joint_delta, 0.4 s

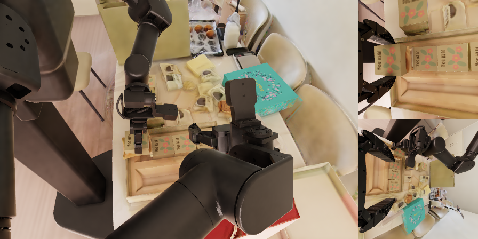R joints -33 -73 38 -112 -38 17 66, 387 -187 355, -4 76 -65, 100 4 -2, 104. L joints -61 14 -112 -110 149 -14 75, 153 -58 109, -15 1 -99, -2 -100 -1, 86. Camera 243 -513 838, 9 59 -80, 99 -15 0

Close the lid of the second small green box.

R500500500500500500500499 L504496494522500511486495
